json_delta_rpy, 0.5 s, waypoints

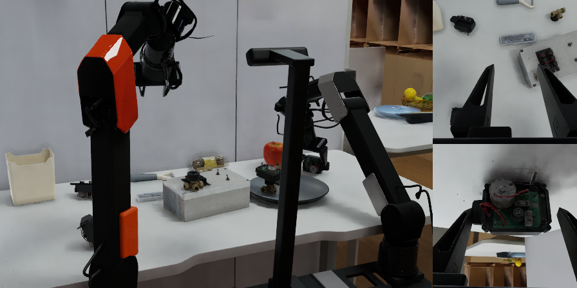R 463 -378 39, 24 -41 -88, 87 49 1, 82. L 255 176 322, 75 -12 -65, -17 -99 -1, 43. Camera -902 494 528, 89 -36 -26, -38 -93 0

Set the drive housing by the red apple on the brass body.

{"right": {"position": {"x": 2.4, "y": -3.7, "z": -9.8}, "rotation": {"roll": 0.5, "pitch": -0.1, "yaw": 0.0}, "grip": 0.77}, "left": {"position": {"x": 0.1, "y": 0.1, "z": -0.1}, "grip": 0.47}}
